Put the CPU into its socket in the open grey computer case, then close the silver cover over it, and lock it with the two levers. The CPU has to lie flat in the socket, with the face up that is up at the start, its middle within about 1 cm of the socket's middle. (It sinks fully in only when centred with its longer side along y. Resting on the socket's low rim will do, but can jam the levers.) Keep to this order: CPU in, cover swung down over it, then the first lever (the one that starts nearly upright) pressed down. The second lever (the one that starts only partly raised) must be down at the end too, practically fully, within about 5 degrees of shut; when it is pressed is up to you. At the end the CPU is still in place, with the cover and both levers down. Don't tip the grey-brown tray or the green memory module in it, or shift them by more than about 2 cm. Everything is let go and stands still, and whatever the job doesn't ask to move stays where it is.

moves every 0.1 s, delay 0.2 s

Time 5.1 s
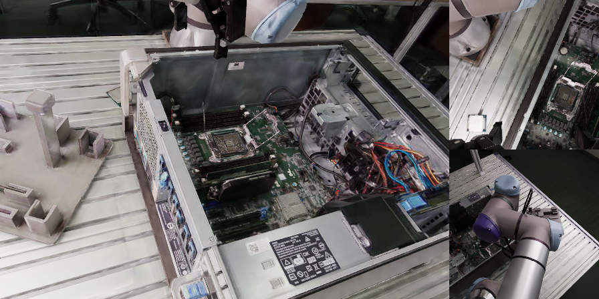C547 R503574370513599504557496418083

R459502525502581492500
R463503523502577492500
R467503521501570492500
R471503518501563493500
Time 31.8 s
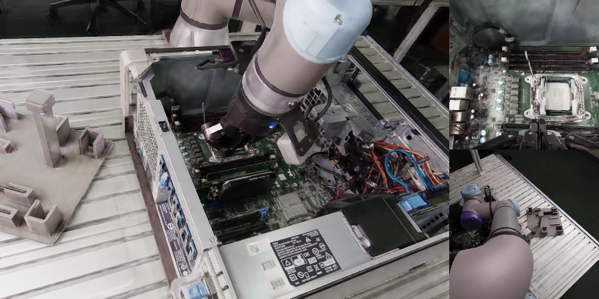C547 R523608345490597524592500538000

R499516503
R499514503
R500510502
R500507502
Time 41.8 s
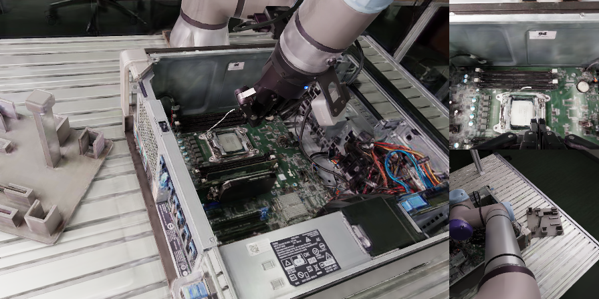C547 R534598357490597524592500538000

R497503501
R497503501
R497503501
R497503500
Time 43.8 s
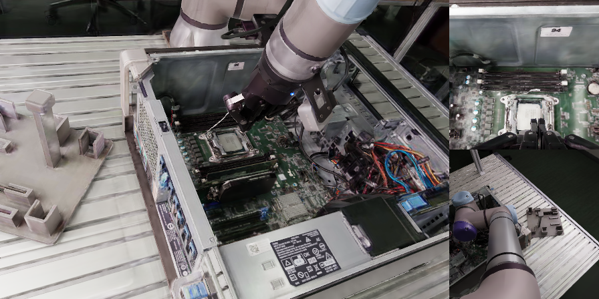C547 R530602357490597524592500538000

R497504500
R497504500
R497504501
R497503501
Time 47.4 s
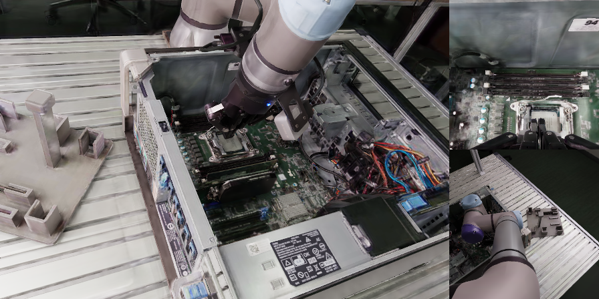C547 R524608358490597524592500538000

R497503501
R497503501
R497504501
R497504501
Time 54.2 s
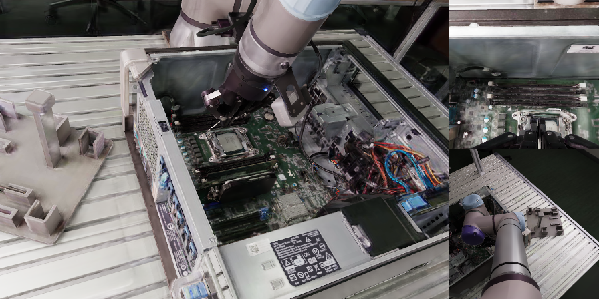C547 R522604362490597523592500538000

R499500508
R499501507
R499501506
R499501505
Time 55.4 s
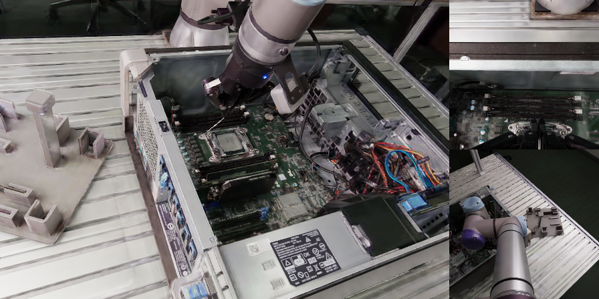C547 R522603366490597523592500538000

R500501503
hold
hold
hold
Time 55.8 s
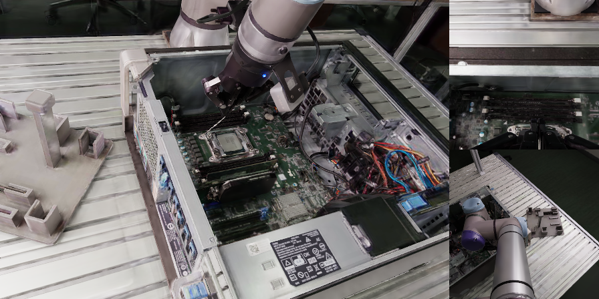C547 R522603367490597523592500538000

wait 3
R500501499
R501502500
R501503500
R501503500
R501504500
R502504501
R502504501
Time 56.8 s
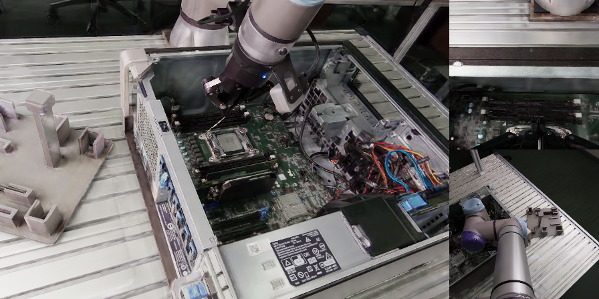C547 R522604368490597524592500538000

R502504501501501500500
R502503501
R502503500
R502503500
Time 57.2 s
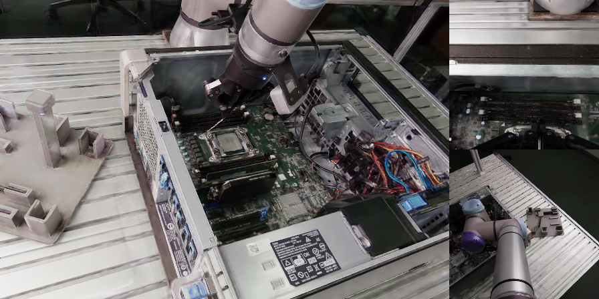C547 R522605368490597524592500538000

R502503500
R502503500
R502503500
R503503501
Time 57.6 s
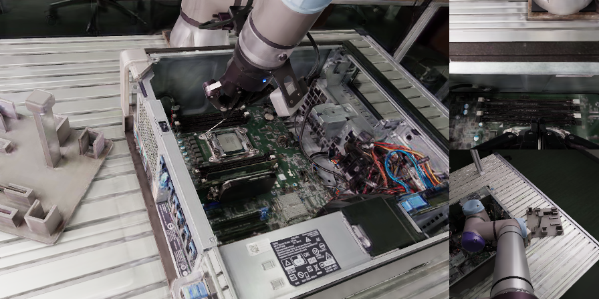C547 R523606368490596525593500538000

R503503501
R503504501
R503504501
R503504500
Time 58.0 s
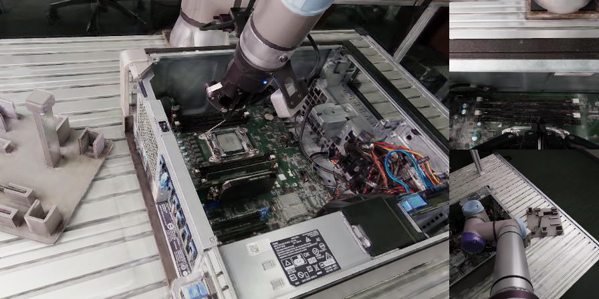C547 R523606368490596525593500538000

R502504500
R502504500
R502503500
R502503501
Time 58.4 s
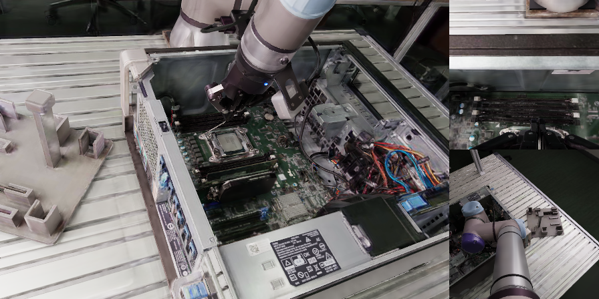C547 R524607368490596525593500538000

R502503501
R502503501
R503504501
R503504501
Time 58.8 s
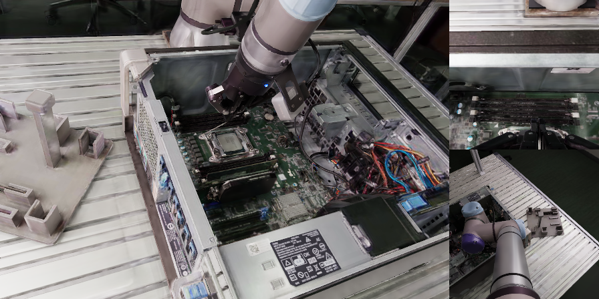C547 R524608368490596525593500538000

R502503500
R502503500
R502503500
R502504500
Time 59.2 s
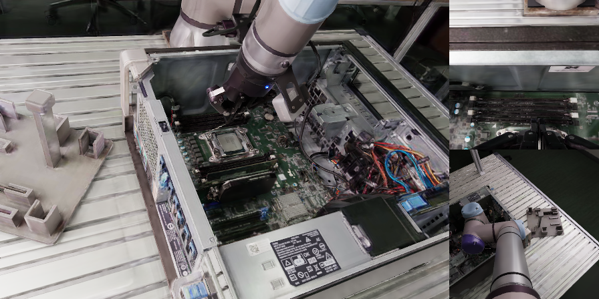C547 R525609369490596525593500538000

R502504501
R502504501
R502504501
R502504500
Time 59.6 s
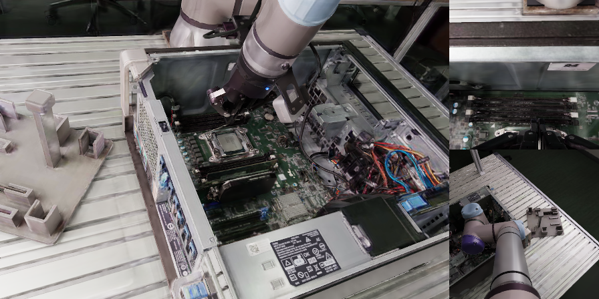C547 R525609369490596525593500538000

R502504500
R502504500
R502504500
R502504500
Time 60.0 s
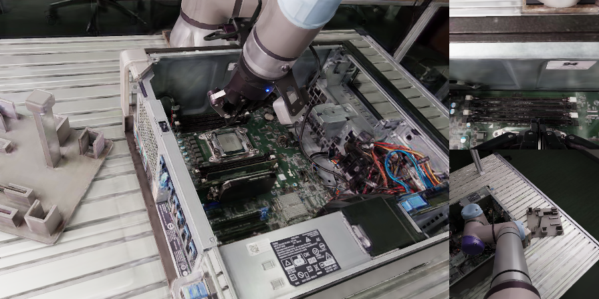C547 R525610369490596525593500538000

R502504500
R502504500
R501504501
R501504501
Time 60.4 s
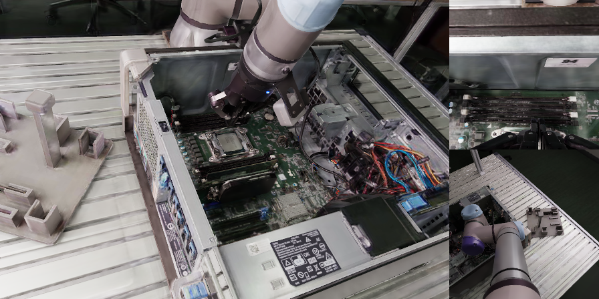C547 R526611369490596525593500538000

R501504501
R501504500
R501503500
R501503500
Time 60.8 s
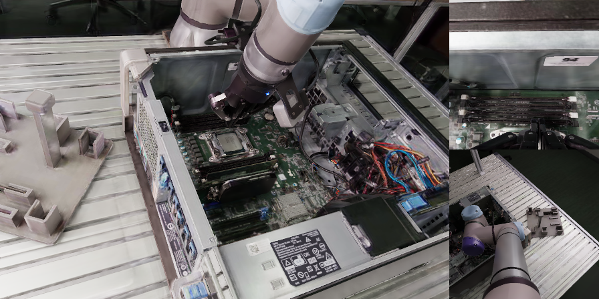C547 R526612369490596525593500538000

R501504500
R501504500
R501504500
R501503500
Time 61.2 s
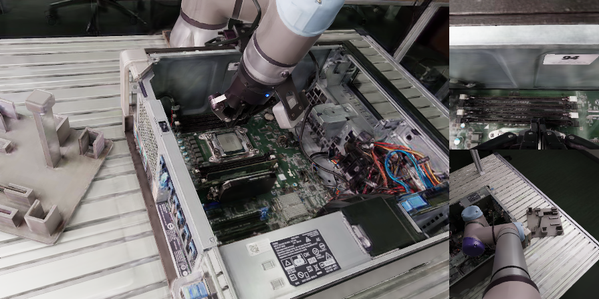C547 R526613369490596525593500538000

R501503500
R501502500
R501502500
R501502500
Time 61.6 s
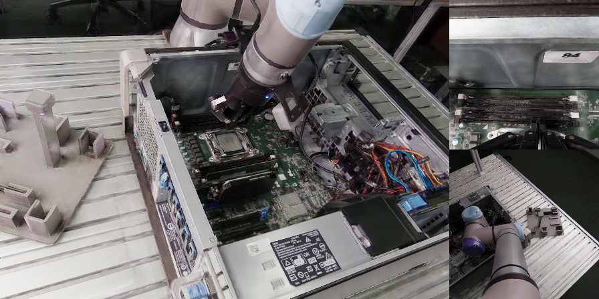C547 R526613369490596525593500538000

R500500500
hold
R500499500
R500498501
R500497501
R500497501
R500498500
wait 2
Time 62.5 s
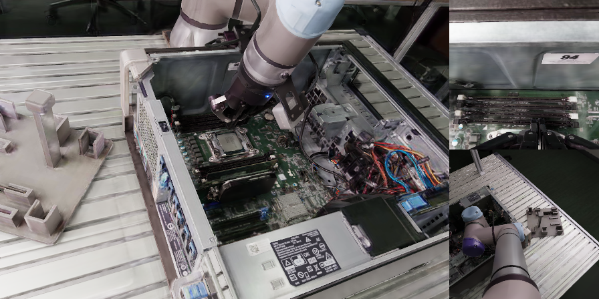C547 R526613369490596525593500538000

hold
R501481495499500500533
R502463491499499500533
R506445479499499500540
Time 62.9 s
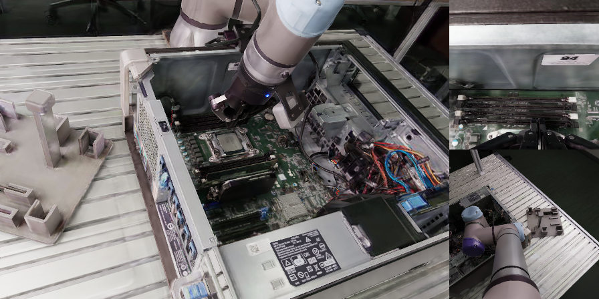C547 R526612369490596525593500538000

R509433469500499500540
R513427459500500500540
R516424452500500500540
R513441462500500500540
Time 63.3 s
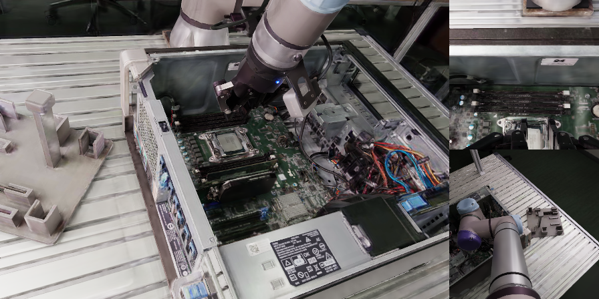C547 R528599364490597524592500538037

R510460473500500500540
R506478485500500500538
R503489493500500500526
R502496497500500500512
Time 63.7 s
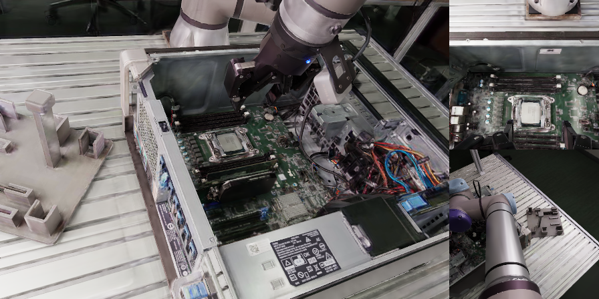C547 R530586355490597524592500538071

R501499499
hold
hold
hold
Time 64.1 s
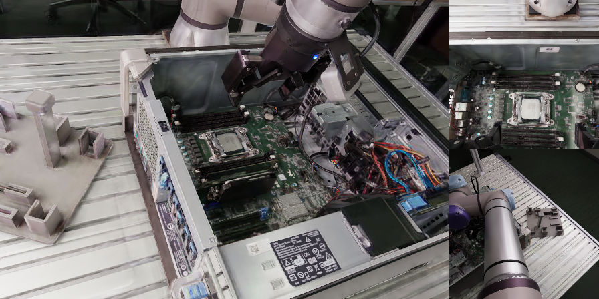C547 R531585354490597524592500538083

hold
hold
hold
hold
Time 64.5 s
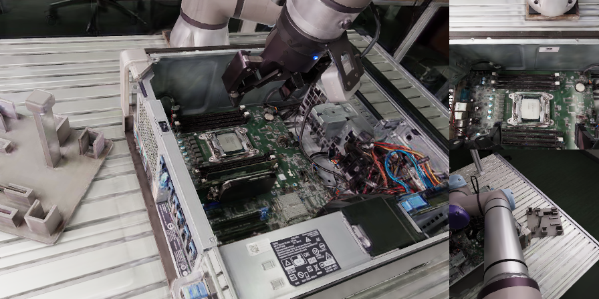C547 R531585354490597524592500538083

hold
hold
hold
hold
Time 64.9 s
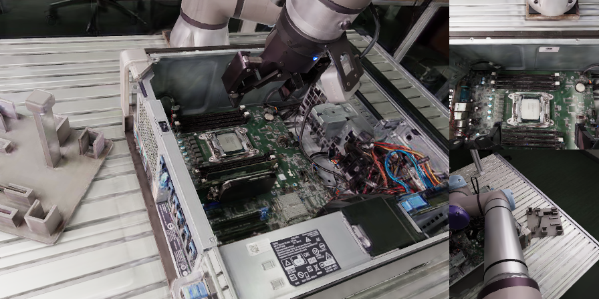C547 R531585354490597524592500538083

hold
hold
hold
hold
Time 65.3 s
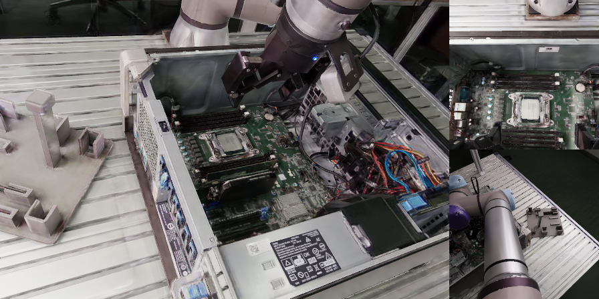C547 R531585354490597524592500538083

done
